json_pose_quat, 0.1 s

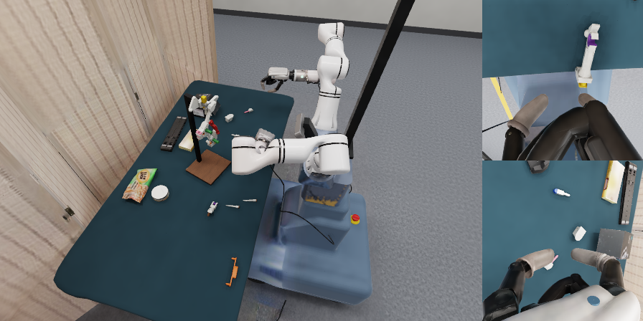R 284 -375 238, 48 30 -82, 85 9 53, 20, tips 14 96 117, 4 118 149, -8 77 94, -25 82 78, -43 76 77. L 224 -64 117, -27 2 -96, -11 -99 1, 33, tips 20 94 119, 44 122 143, 34 76 79, 51 74 70, 61 81 51. Camera 133 785 1053, 15 -63 -76, -97 -24 0
{"right": {"position": [0.284, -0.375, 0.238], "rotation": [0.092, 0.614, 0.731, 0.283], "gripper": 0.020, "thumb": [0.014, 0.096, 0.117], "index": [0.004, 0.118, 0.149], "middle": [-0.008, 0.077, 0.094], "ring": [-0.025, 0.082, 0.078], "little": [-0.043, 0.076, 0.077]}, "left": {"position": [0.224, -0.064, 0.117], "rotation": [0.004, -0.989, 0.053, 0.139], "gripper": 0.033, "thumb": [0.020, 0.094, 0.119], "index": [0.044, 0.122, 0.143], "middle": [0.034, 0.076, 0.079], "ring": [0.051, 0.074, 0.070], "little": [0.061, 0.081, 0.051]}}

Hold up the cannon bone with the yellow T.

{"right": {"gripper": 0.028, "thumb": [0.014, 0.096, 0.116], "index": [0.004, 0.117, 0.149]}, "left": {"position": [0.198, -0.099, 0.097], "rotation": [0.013, -0.988, 0.103, 0.116], "gripper": 0.040}}
